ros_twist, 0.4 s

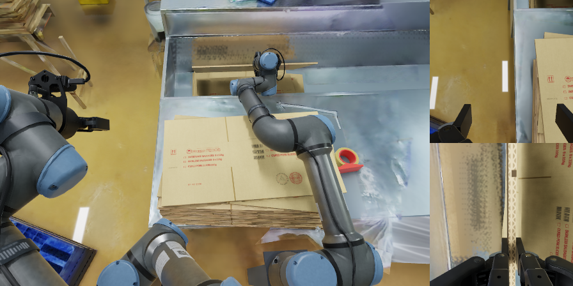R 1052 -274 105, 70 1 -71, -71 0 -70, 9. L 373 326 518, 47 1 -88, 1 -100 0, 87. Camera 10 2 1047, 49 -2 -87, -4 -100 0

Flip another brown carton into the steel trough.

right_twist: {linear: {x: 0.001, y: 0.000, z: 0.003}, angular: {x: 0.00, y: 0.00, z: 0.00}}
right_gripper: {position: 0.005}
left_twist: {linear: {x: 0.000, y: 0.000, z: 0.000}, angular: {x: 0.00, y: 0.00, z: 0.00}}
left_gripper: {position: 0.087}
